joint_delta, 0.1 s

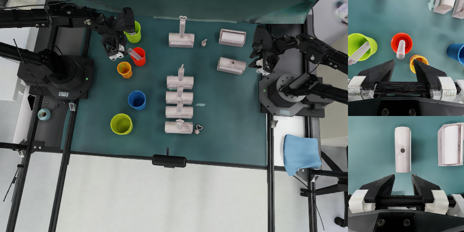R joints -48 -44 66 20 48 -51, 101 -303 99, 7 42 -91, 99 -15 1, 35. L joints 25 -27 48 -7 48 14, 95 208 139, 6 -35 -93, -97 -24 3, 39. Camera -315 -9 901, 20 1 -98, 8 -100 1

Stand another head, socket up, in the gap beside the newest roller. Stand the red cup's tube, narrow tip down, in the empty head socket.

R498504504503498498501 L507503494498517507501
